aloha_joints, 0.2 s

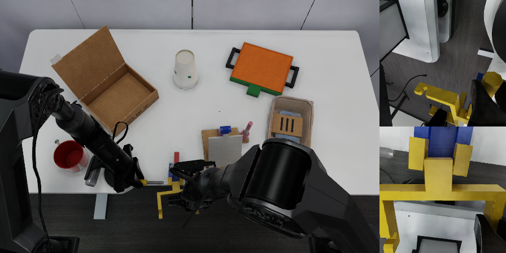R joints 67 131 -56 -6 18 64, 134 -8 36, 1 2 -100, 14 -99 -2, 9. L joints -10 132 -45 -55 35 -52, 187 154 38, -35 -43 -83, 92 -1 -38, 16. Camera 10 -2 857, 39 2 -92, 1 -100 -1
[-0.174, 2.298, -0.788, -0.967, 0.617, -0.903, 0.16, 1.165, 2.290, -0.977, -0.101, 0.309, 1.113, 0.09]

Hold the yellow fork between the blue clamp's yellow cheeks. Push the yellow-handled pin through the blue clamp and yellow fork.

[-0.174, 2.298, -0.788, -0.967, 0.617, -0.903, 0.00, 1.167, 2.325, -1.027, -0.069, 0.348, 1.200, 0.00]
